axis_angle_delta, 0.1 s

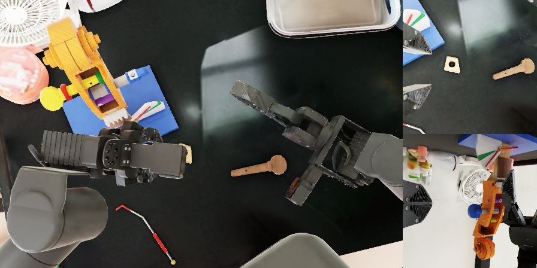R 352 -157 171, 83 55 12, -16 2 99, 1. L 329 28 100, -6 -32 -95, -82 55 -13, 48. Camera 190 1 928, 16 -8 -98, -46 -89 0

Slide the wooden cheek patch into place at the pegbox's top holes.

right gripper: 0.2
left position: -0.1 -1.6 -0.7; rotation: 0.85 -0.21 -0.48 6.0; gripper: 5.0
